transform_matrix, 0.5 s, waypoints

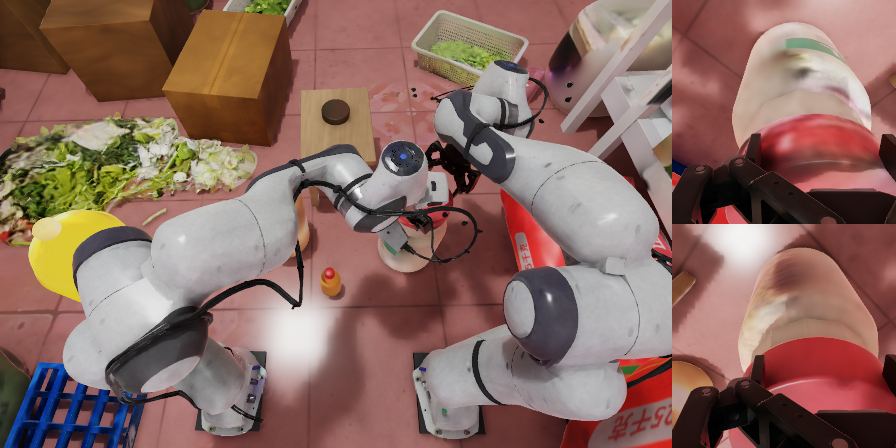R 447 -266 299, -16 20 -97, -72 -70 -2, 88. L 353 -167 304, 20 -18 -96, 72 69 2, 88. Camera -83 -12 1107, 46 2 -89, 1 -100 -2
right matrix: 0.676 -0.719 -0.164 0.447 -0.691 -0.695 0.200 -0.266 -0.258 -0.022 -0.966 0.299; gripper: 0.088
left matrix: -0.666 0.720 0.195 0.353 0.698 0.694 -0.178 -0.167 -0.264 0.018 -0.964 0.304; gripper: 0.088

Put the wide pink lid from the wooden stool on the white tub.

right matrix: 0.676 -0.717 -0.168 0.445 -0.685 -0.696 0.217 -0.258 -0.272 -0.031 -0.962 0.290
left matrix: -0.664 0.719 0.204 0.355 0.696 0.695 -0.183 -0.167 -0.273 0.020 -0.962 0.291
